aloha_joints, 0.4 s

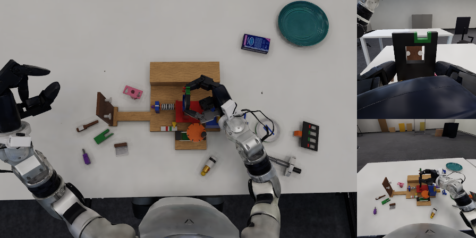R joints -27 -25 22 -9 38 51 -10, 350 3 173, -1 100 0, 100 1 -2, 53, tips -21 49 120, -23 117 120, -53 46 56. L joints -19 50 30 -3 -11 10 -17, 318 262 388, 59 -79 -15, 47 19 86, 23, tips 7 68 123, 12 106 121, 51 52 62. Camera 147 23 832, 22 1 -98, 3 -100 0
[-0.329, 0.878, 0.515, -0.055, -0.192, 0.167, -0.290, 0.24, 0.007, 0.068, 0.123, 0.012, 0.106, 0.121, 0.051, 0.052, 0.062, -0.473, -0.432, 0.377, -0.160, 0.659, 0.898, -0.177, 0.56, -0.021, 0.049, 0.120, -0.023, 0.117, 0.120, -0.053, 0.046, 0.056]

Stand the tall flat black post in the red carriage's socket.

[-0.329, 0.878, 0.515, -0.055, -0.192, 0.167, -0.290, 0.30, 0.007, 0.068, 0.123, 0.012, 0.106, 0.121, 0.051, 0.052, 0.062, -0.443, -0.434, 0.408, -0.133, 0.628, 0.844, -0.160, 0.40, -0.021, 0.049, 0.120, -0.023, 0.117, 0.120, -0.053, 0.046, 0.056]
